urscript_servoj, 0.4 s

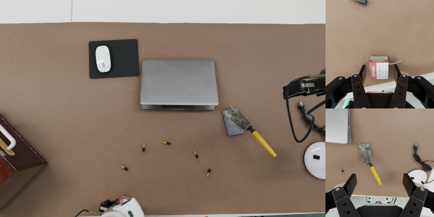R joints -2 1 3 -95 0 93 -1, 553 -385 311, -6 -1 -100, 7 -100 1, 88. L joints -20 -32 -44 -164 -31 136 -17, 192 140 31, -2 0 -100, -27 -96 0, 56. Camera 451 4 866, 12 -2 -99, -2 -100 2
servoj([-0.0298, 0.0192, 0.0471, -1.6571, -0.0066, 1.6263, -0.0234]) # right
rq_move(0) # right
servoj([-0.3499, -0.5549, -0.7651, -2.8702, -0.5413, 2.3696, -0.2994]) # left
rq_move(92) # left

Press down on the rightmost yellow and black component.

servoj([-0.3746, -0.7295, -0.6753, -2.8141, -0.5015, 2.1577, -0.2972]) # left
rq_move(93) # left
